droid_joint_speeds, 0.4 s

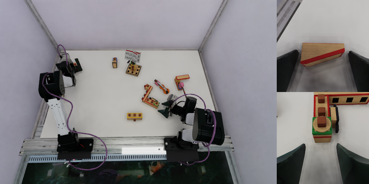R joints -13 79 6 30 -66 -40, 225 -208 34, 49 83 -28, 86 -51 -1, 54. L joints 11 134 71 48 -7 -1, 578 437 19, 91 30 -27, 31 -95 -1, 87. Camera -154 -36 928, 48 -3 -88, -2 -100 2

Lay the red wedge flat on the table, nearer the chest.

[-0.14, -0.26, 0.11, -0.40, -0.01, -0.03, 0.39, 0.00, 0.00, 0.00, 0.00, 0.00, 0.00, 0.01]
